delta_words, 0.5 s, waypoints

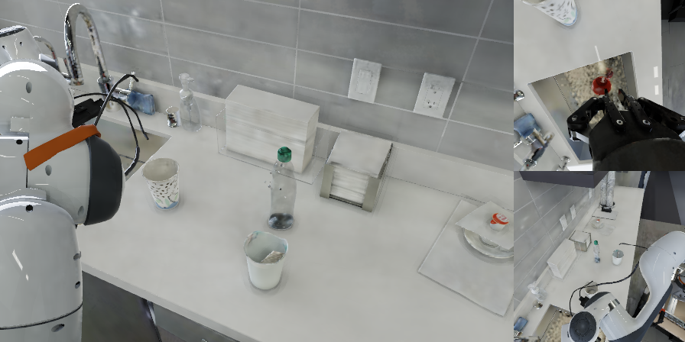R -465 671 794, 5 100 5, -67 7 -74, 30. Camera 950, 0 66 75, 100 0 0

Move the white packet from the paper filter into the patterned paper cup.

R right 182 up 24 near 119 tipnear 1 ccw 11 open 1
